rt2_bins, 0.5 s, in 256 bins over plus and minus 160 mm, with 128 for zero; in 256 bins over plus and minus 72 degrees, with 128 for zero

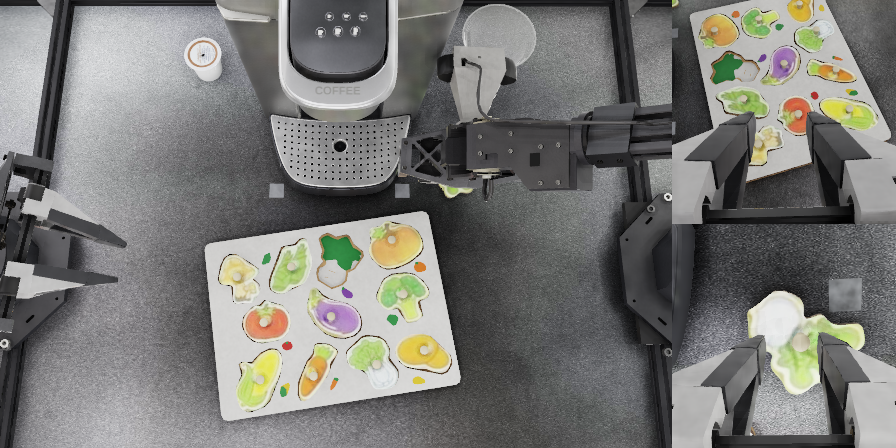R 143 -143 28, 27 -1 -96, -4 -100 0, 28. L -30 218 241, -10 -87 -48, -99 11 1, 28. Camera -138 -1 792, 25 1 -97, 0 -100 -1

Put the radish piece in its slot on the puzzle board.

0 128 127 128 128 128 128 151 128 128 128 128 128 128 154
